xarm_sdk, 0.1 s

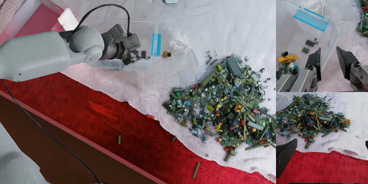R 305 -335 228, 80 20 -57, 25 -97 1, 100. L 532 250 190, 43 -29 -86, -57 -82 -1, 24. Camera 125 25 1274, 25 14 -96, 48 -88 0
right.set_servo_cartesian([305.3, -335.3, 228.2, 179.1, -55.0, 15.0])
right.set_gripper_position(850)
left.set_servo_cartesian([531.9, 249.6, 190.0, -179.0, -31.1, -35.3])
left.set_gripper_position(204)

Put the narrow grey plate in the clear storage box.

left.set_servo_cartesian([510.4, 214.3, 188.0, -179.8, -31.1, -29.4])
